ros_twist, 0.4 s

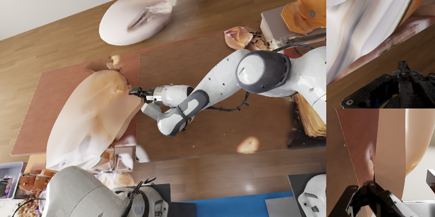R 500 361 115, 36 88 -32, 4 33 94, 71. L 139 661 -12, 89 -43 -16, -46 -83 -32, 0. Camera -3 -2 856, 46 25 -85, -3 -95 -30

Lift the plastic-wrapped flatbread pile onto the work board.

right_twist: {linear: {x: 0.000, y: 0.000, z: 0.000}, angular: {x: 0.00, y: 0.00, z: 0.00}}
right_gripper: {position: 0.028}
left_twist: {linear: {x: -0.008, y: 0.113, z: -0.015}, angular: {x: 0.31, y: 0.01, z: -0.05}}
left_gripper: {position: 0.000}
